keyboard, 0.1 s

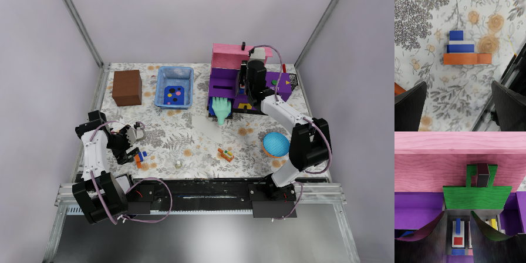R 234 704 679, 6 26 96, 100 1 -6, 28. L -270 841 349, 45 87 21, 41 1 -91, 82. Camera 940, 2 88 47, 100 -2 0

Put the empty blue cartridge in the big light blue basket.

R> r1 w1 L> x1
